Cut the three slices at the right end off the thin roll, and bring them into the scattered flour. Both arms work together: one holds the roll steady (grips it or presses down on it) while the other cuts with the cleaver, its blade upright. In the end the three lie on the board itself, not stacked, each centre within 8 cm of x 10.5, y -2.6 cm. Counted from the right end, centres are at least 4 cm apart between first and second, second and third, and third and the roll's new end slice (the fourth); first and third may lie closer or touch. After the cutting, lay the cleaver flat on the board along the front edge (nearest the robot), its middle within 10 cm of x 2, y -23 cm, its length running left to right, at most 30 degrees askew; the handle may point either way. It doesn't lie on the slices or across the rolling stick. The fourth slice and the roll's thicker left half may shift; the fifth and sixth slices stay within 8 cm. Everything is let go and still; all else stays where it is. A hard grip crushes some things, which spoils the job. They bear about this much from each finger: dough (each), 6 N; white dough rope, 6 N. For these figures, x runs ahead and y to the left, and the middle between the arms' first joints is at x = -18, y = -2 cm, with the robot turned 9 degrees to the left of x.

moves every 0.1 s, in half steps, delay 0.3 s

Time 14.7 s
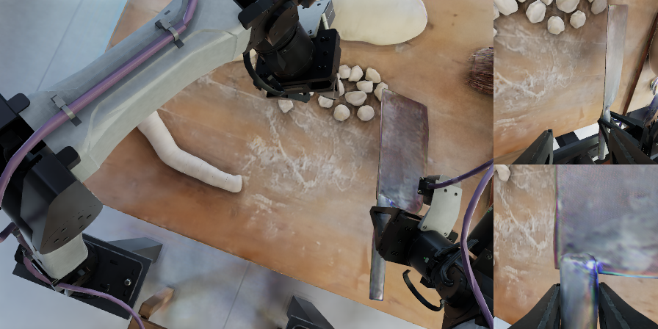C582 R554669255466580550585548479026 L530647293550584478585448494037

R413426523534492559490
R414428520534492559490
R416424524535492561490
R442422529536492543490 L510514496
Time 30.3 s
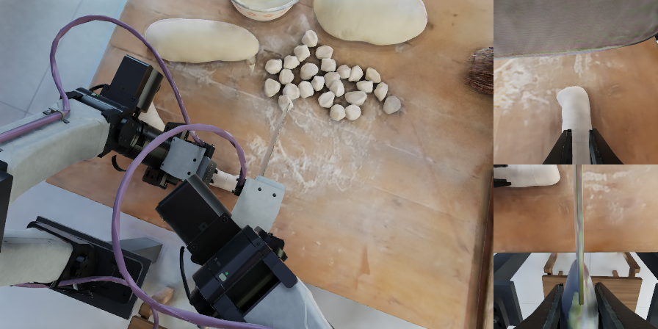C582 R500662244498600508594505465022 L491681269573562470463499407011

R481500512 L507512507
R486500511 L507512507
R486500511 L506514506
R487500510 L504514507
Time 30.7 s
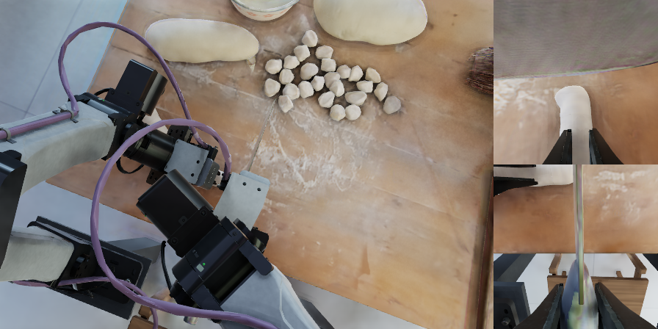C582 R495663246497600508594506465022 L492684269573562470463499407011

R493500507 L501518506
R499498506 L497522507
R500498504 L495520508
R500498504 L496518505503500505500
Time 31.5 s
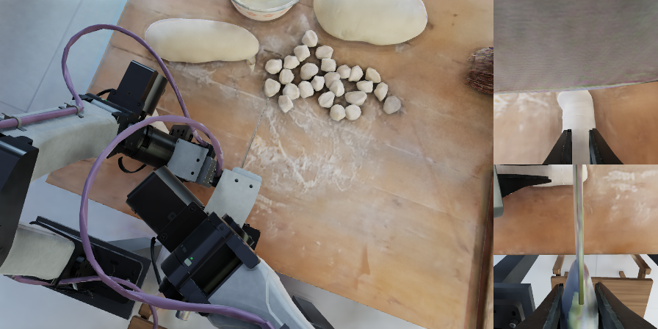C582 R493663247497600509593506465022 L492685269575559470464498407011

L493518504505500509500
L493518504505500509500
L493518504505500509500
L492518503504500510500
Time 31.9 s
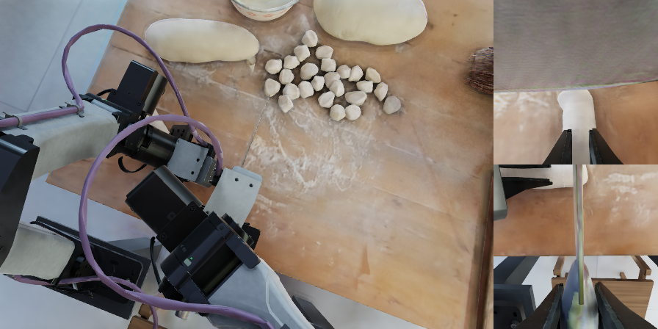C582 R493663247497600509593506464022 L493685269575558470464498407011

L492518503504500510500
L492518503504500510500
L492516503504500510500
L492516503504500510500
R497504502 L492516503504500510500
R493508504 L493516504505500509500
R491510505 L493516504505500509500
R489512505 L493518504505500509500
R489510505 L494516501503500508500
R488512503 L494516501503500508500
R490512504 L494514501503500508500
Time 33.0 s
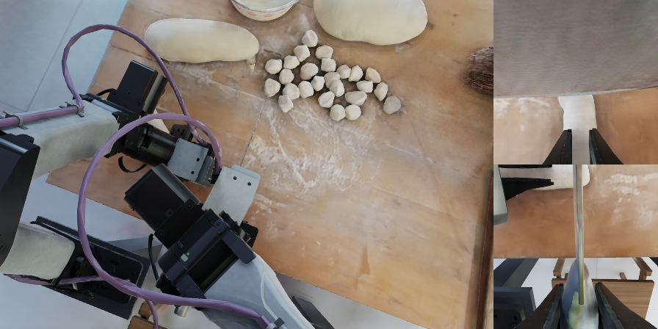C582 R492665248498600509593505464022 L493685270575558470464499407011

R494514501 L494514501503500508500
R496516500 L493514500503500508500
R499520498 L493514500504500510500
R501522494 L493516500504500510500
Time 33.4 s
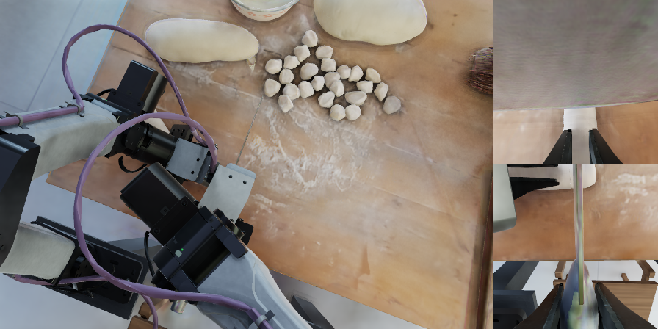C582 R491666248497600509593506464022 L493685270576558470464499407011

R505520492 L494514501503500508500
R507518489 L494514501504500510500
R509516488 L494514501504500510500
R510516486 L494514501504500510500
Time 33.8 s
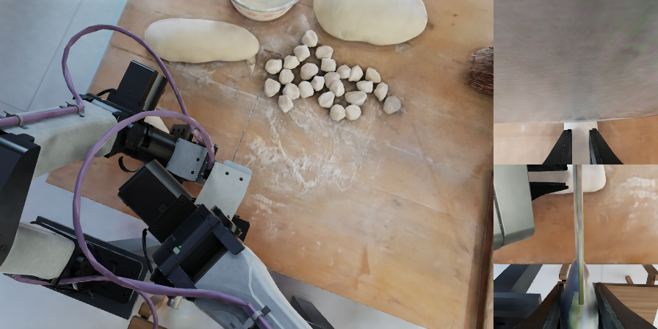C582 R489667250496599511593508464022 L493685270576558470464499407011

R510516486495498496490 L494514501504500510500
R510512489 L494514501504500510500
R508508490 L494514501504500510500
R504504495 L494514501504500510500
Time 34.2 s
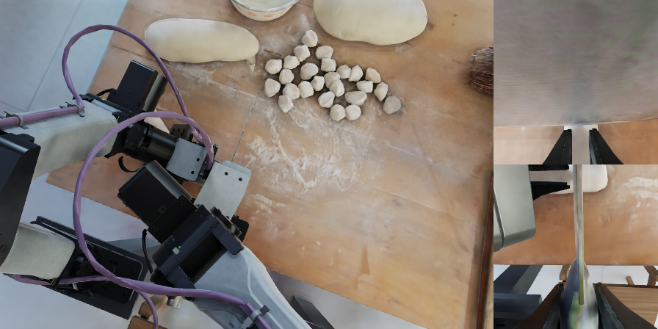C582 R489668250496599511593508464022 L493685270576558470464499407011

R504502495 L494514501504500510500
R502500496 L494514501504500510500
L494514501504500510500
L494514501504500510500
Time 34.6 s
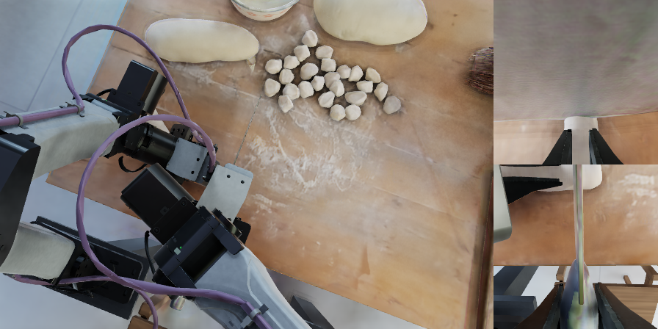C582 R490669249497599510593506464022 L493685270576558470464499407011

L494514501504500510500
R499506498 L494514501504500510500
R497514499 L494514501504500510500
R497520499 L494514501503500508500
R497522499 L493514500503500508500
R496520500 L493514500503500508500
R497516499 L493514500503500508500
R503508498 L493514500503500508500
R510502494 L493514500503500508500
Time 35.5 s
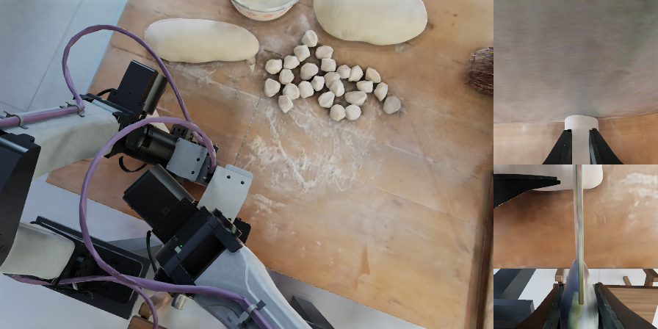C582 R490672249497600510593506465022 L493685270576558470464500407011

R518498491 L493514500501500509500
R526496489 L493514500501500509500
R533494484 L493514500501500509500
R540494480 L493514500501500509500
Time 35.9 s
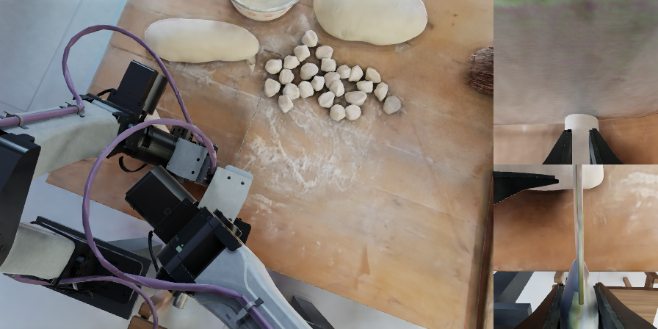C582 R491673249497599510594506465022 L493685270576558470464500407011

R547494478 L493514500501500509500
R555494475497506495490 L493514500501500509500
R563492473495506491490 L493514500501500509500
R570494469494508490490 L493514500501500509500
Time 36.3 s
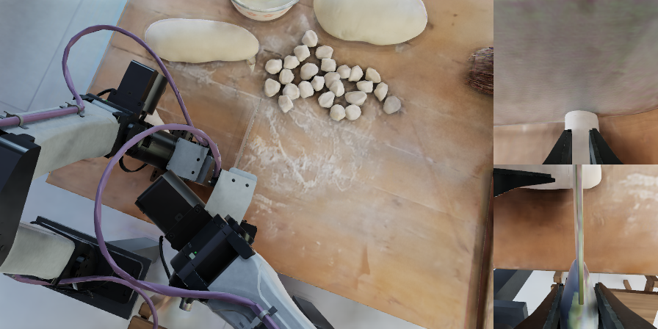C582 R492673248494599511594510468022 L493685270576558470464500407011

R581496464492510486490 L494504499501500509500
R591498460491512482490 L496492498502500511500
R598500456489516479490 L497480499502498511500
R603504453487516475490 L497470499501498509500
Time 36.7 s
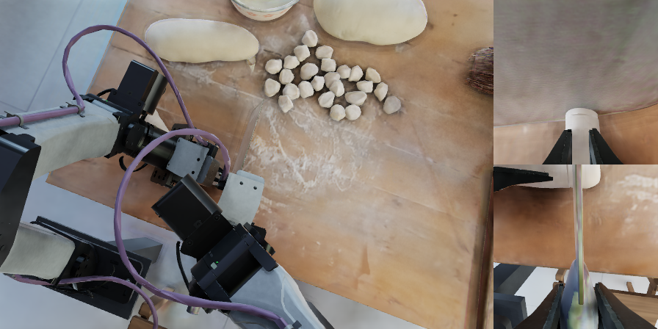C582 R494673247488598513594515470022 L493685270576558470463500407011

R577498464495512484490 L484470508497502507500
R559494473497508492490 L474470516497506502500
R555492475499506494490 L471474518497510499500
R555492478499506494490 L468482513496512498500
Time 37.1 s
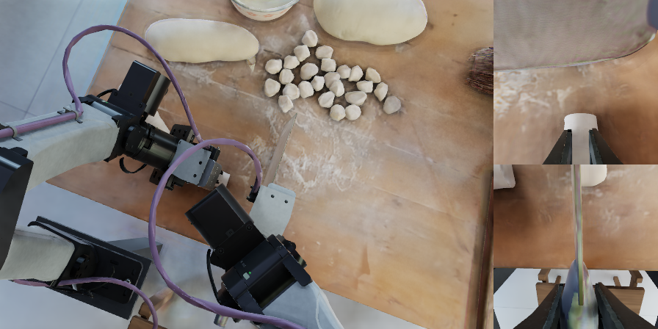C582 R506673242496599509593507465022 L492685269573562471462501407011

R542494484 L481488500495512496500
R529494489 L492490495496508493500
R509478499 L501494494497504492500
R496462505 L502498496497502492500
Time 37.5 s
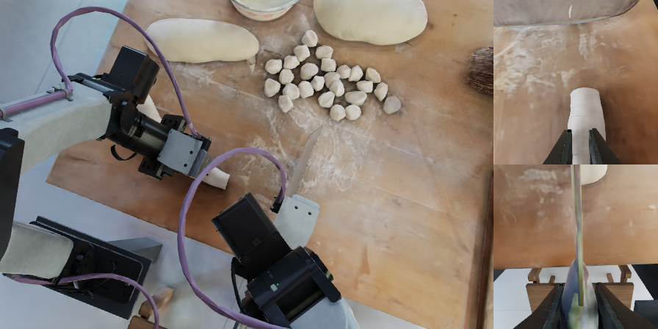C582 R514673238499600507592504461022 L488684273570564468460499409011

R470452516504504500490 L503504498496500493500
R445446529507506503490 L503508498496500493500
R423452538508508505490 L500510500497498495500
R416460540506512506490 L497512499
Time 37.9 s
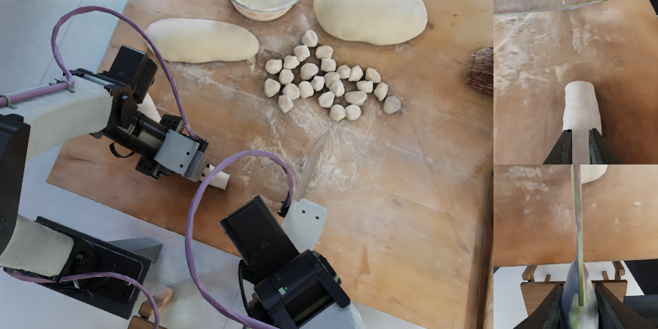C582 R516671237501600505592501461022 L487685272569564466456499410011

R437470532505512504490 L496510500
R440470528505514504490 L496510500
R441470527505512504490 L496508500
R444472527505512504490 L496508500
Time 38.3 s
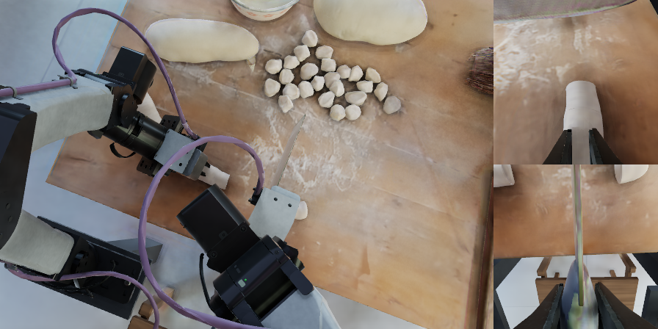C582 R504666241499600507592504462022 L487686273571561466458499409011

R448478530507510503490 L496508500
R456484527507508503490 L497508499
R459488525506508501490 L496508500
R470488521506506501490 L496508500
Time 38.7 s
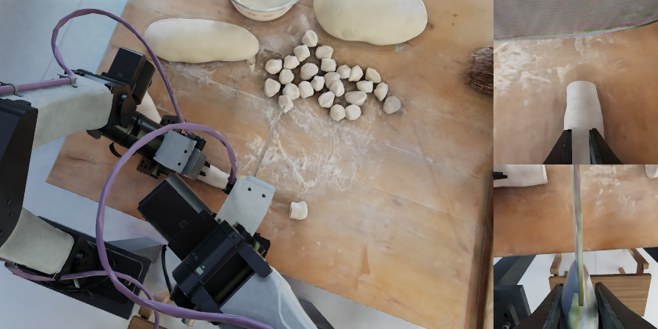C582 R496664245499600507591504459022 L487686273572560466458499409011

R473488521506506501490 L496508500
R478488521507506503490 L496508500
R476488522507504503490 L496508500
R475490520507504503490 L496508500
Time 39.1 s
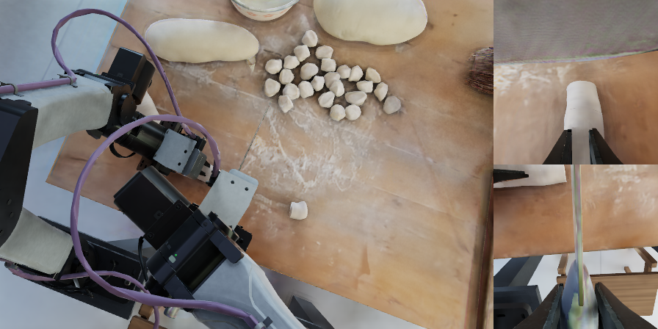C582 R491664247499600507590504458022 L487686273572560466458499409011

R473488521507504503490 L496506500
R471488522507504503490 L496506500
R476488522507504503490 L496508500
R483486518507504503490 L496508500
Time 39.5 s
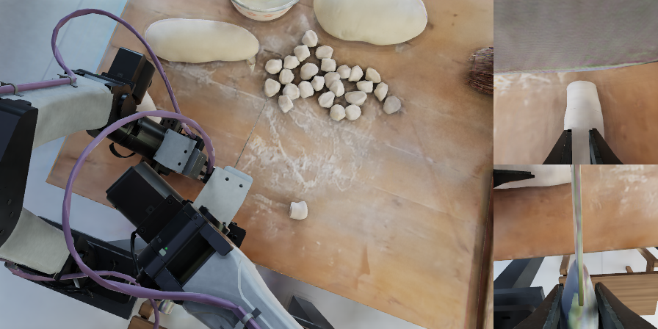C582 R488665248499600506590503457022 L487686273572560466458499409011

R488486515507504503490 L496508500
R490486514507502503490 L496506500
R490486514507502503490 L496506500
R490486514507502503490 L496506500
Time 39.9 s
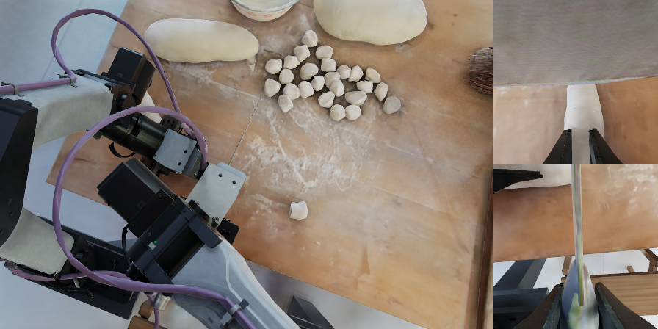C582 R487665249499600506590503457022 L487686273572560466458499409011

R491486512507502503490 L496506500
R494492509506502501490 L496506500
R498496504 L496508500
L496508500
L496506500
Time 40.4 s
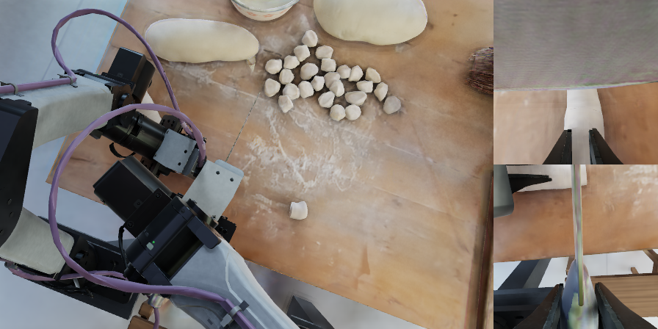C582 R486663250498600509590506456022 L487686273572560466458499409011

L497506499
L497506499
L496506500
R498502501502500499490 L496506500
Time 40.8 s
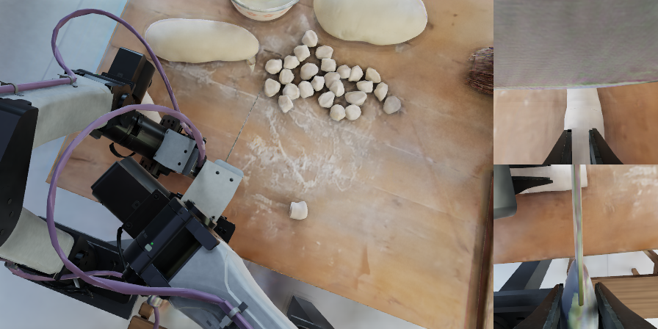C582 R486663250499600509590505456022 L487686273572560466458499409011

R495506503504500500490 L496506500
R495510503 L497506499
R493514504 L497506499
R495518503 L496506500
R497524502 L496506500
R499526498 L496506500
R502528499 L497506499
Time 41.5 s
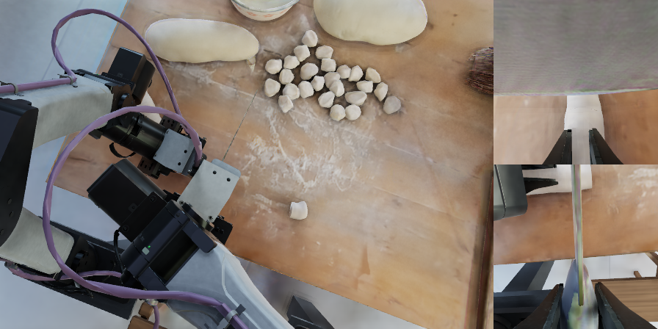C582 R484663251498599511590507456022 L487686273572560466458499409011

R503532498 L497506499
R506536494 L496506500
R507534493497500495490 L496506500
R507528493 L496506500
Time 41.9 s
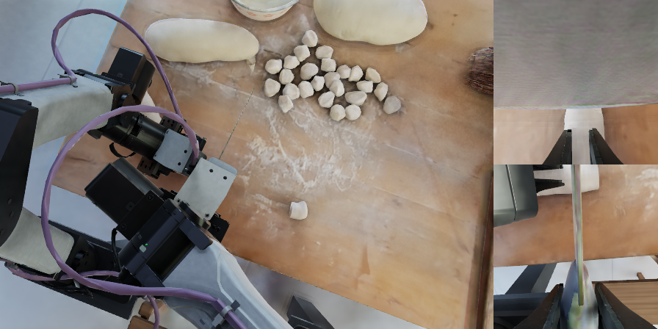C582 R483665252497599512589508456022 L487686273572560466458499409011

R507522496 L496506498
R509518495 L496506498
R509518495 L497506499
R509518492 L496506500
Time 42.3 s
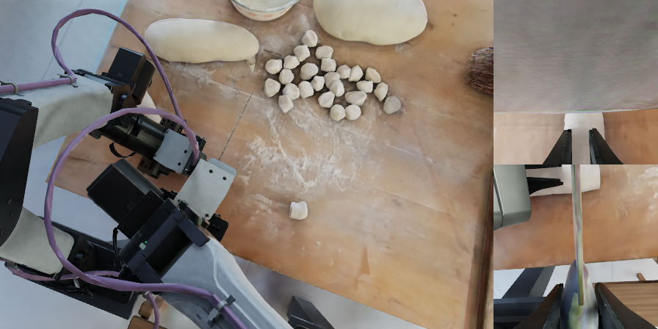C582 R483667252498599512589507456022 L487686273572560466458499409011

R509518492 L496506500
R509516492 L496506500
R507510496 L497506499
R502504499 L497506499
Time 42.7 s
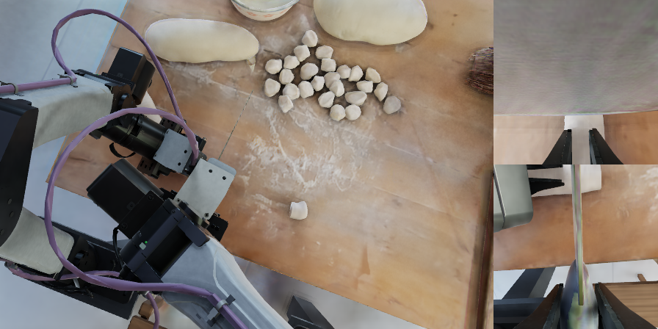C582 R483668251498599512589507456022 L487686273572560466458499409011

L497506499
L496506500
L496506500
L496506500
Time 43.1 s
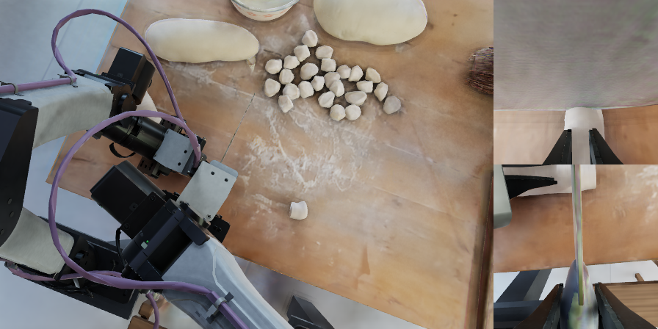C582 R484669251499599511590506456022 L487686273572560466458499409011

R502508499 L496506498
R500514500 L496506498
R500520500 L497506499
R498520501 L496506500
R498518501 L496506500
R500514500 L496506500
R507506496 L496506498
R512500493 L497506499
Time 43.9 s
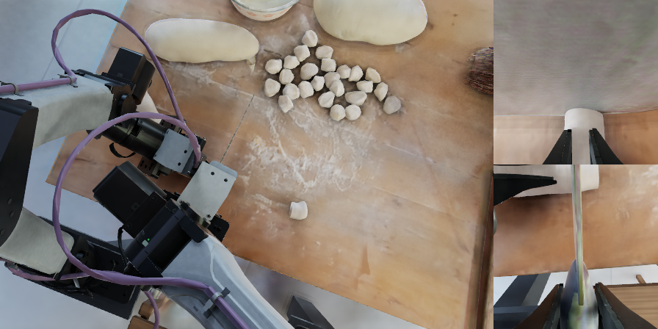C582 R484672251499599511590506456022 L487686273572560466458499409011

R520496490 L496506498
R527490486 L496506500
R536488482 L496506500
R542488476 L497506499
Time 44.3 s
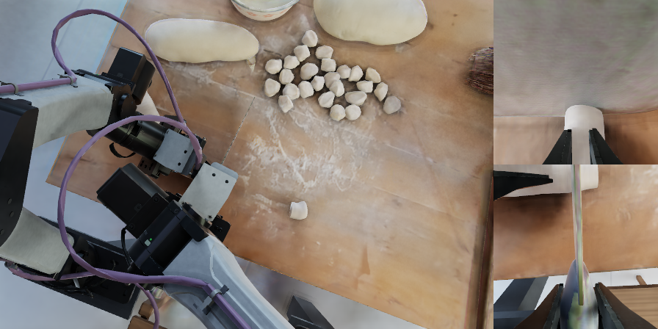C582 R484674251499599511590506456022 L487686273572560466458499409011

R549486472 L497506499
R557486470495502496490 L496506500
R563486466491504494490 L496506500
R571490463490506492490 L496506500
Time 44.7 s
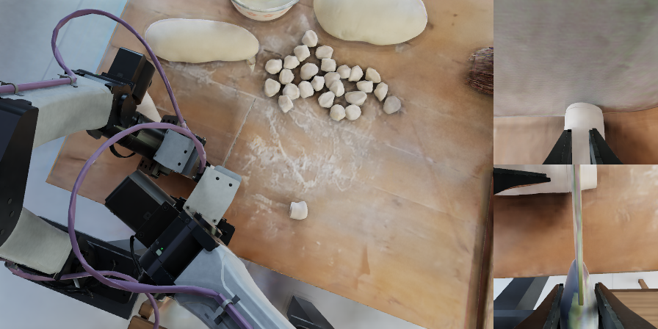C582 R485674250496599514590510458022 L487686273572560466458499409011

R582492458489504486490 L498494497
R592496455486502481490 L500484496
R601498450484500477490 L502472496
R601500450485496476490 L504462495
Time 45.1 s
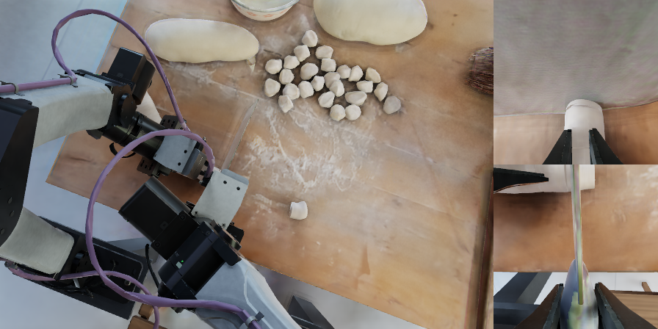C582 R487673249491598517591515460022 L487686273572560466458499409011

R562490467493492488490 L489460502500500504500
R532486480495494496490 L477462509499500506500
R510470494 L472466512498502504500
R497454502 L472472515499502503500
